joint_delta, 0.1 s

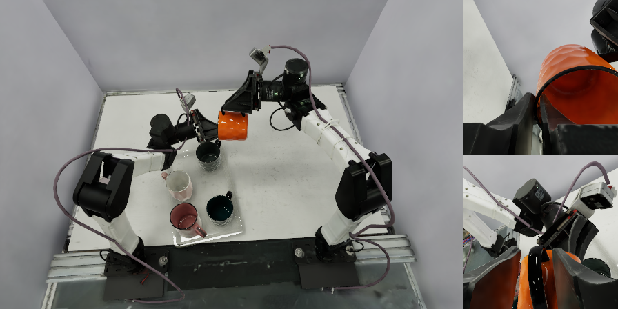R joints 18 97 84 11 -67 30, 356 -17 363, 9 100 0, 85 -8 -51, 32. L joints -21 105 53 60 53 -82, 349 3 246, 27 -96 8, -27 0 96, 5. Camera -139 -7 919, 51 -2 -86, -5 -100 -1

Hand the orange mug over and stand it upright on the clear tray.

R485498496485485496506 L505486509521497489495
